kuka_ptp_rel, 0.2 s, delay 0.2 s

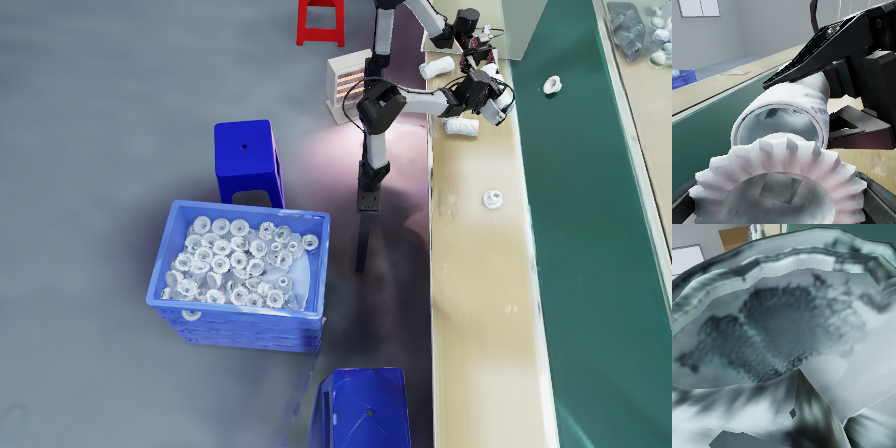R joints 28 83 54 9 -10 96, 389 -12 240, 74 58 -34, -36 -7 -93, 55. L joints -4 89 39 49 62 0, 361 75 239, 40 -91 0, -91 -40 1, 69. Camera -53 -1111 1389, -3 46 -89, 100 7 0

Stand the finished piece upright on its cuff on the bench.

R: GRIP(14.0)
L: PTP_REL {A1 0.04, A2 -0.01, A3 0.26, A4 -0.24, A5 0.01, A6 -0.01}
L: GRIP(28.3)
